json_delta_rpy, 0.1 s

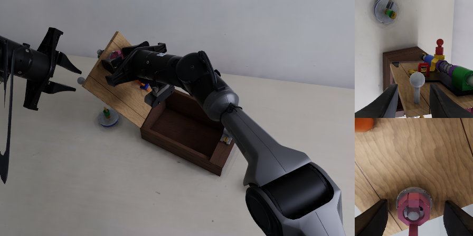R 451 164 280, 40 87 -31, -89 45 12, 55. L 380 250 270, 48 -36 -80, 82 -15 56, 33. Camera 9 -63 697, 59 12 -80, 20 -98 0

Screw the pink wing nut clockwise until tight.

{"right": {"position": {"x": -0.1, "y": -0.1, "z": -0.6}, "rotation": {"roll": -3.8, "pitch": -8.0, "yaw": 2.8}}, "left": {"grip": 0.34}}
